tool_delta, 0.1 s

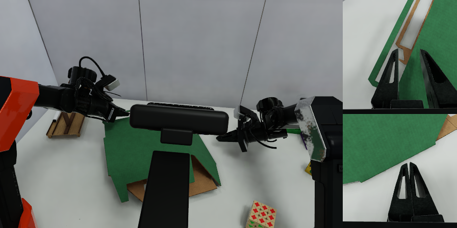R 170 542 540, -88 44 20, 22 0 97, 0. L -165 477 599, 61 61 51, 67 -7 -74, 25. Camera 593, 0 63 78, 100 0 0

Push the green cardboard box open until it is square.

R501501498499500499500 L490515479515499488501
